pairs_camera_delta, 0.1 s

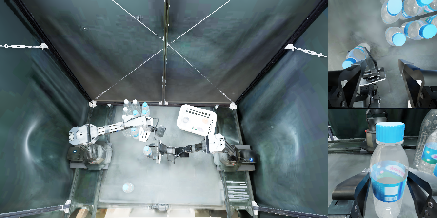R -126 288 1134, -100 -4 5, 5 -90 44, 49. L -113 160 1071, -2 45 89, 27 -86 44, 58. Camera 1252, 2 -45 -90

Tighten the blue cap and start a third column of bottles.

R: position x=+11 y=-32 z=+1 rotation rx=+0.5 ry=-0.3 rz=+2.9 grip=-21 | L: position x=+8 y=+8 z=-5 rotation rx=+0.1 ry=-1.3 rz=-2.7 grip=+1
